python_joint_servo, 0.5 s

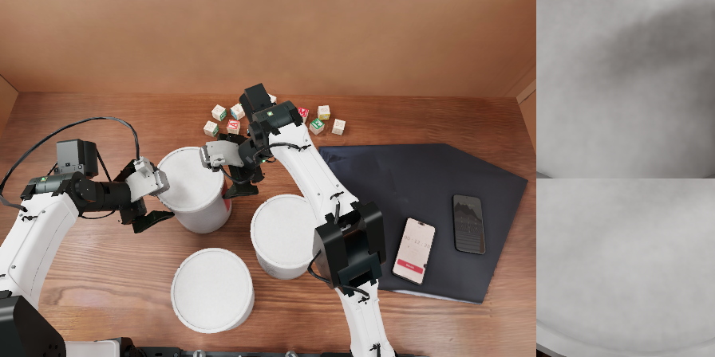R joints 27 133 125 -69 -42 -78, 391 72 162, -16 66 -73, 95 30 6, 95. L joints 9 92 65 -48 40 73, 342 203 156, 32 -59 -74, -91 -40 -7, 95. Camera 75 -44 856, 41 2 -91, 3 -100 -1
right.servo_j([0.472, 2.317, 2.175, -1.212, -0.725, -1.358])
right.gripper.move(0.095)
left.servo_j([0.160, 1.609, 1.138, -0.835, 0.692, 1.268])
left.gripper.move(0.095)

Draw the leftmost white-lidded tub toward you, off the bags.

right.servo_j([0.624, 2.346, 2.225, -1.344, -0.790, -1.414])
right.gripper.move(0.094)
left.servo_j([0.308, 1.329, 0.920, -0.986, 0.706, 1.274])
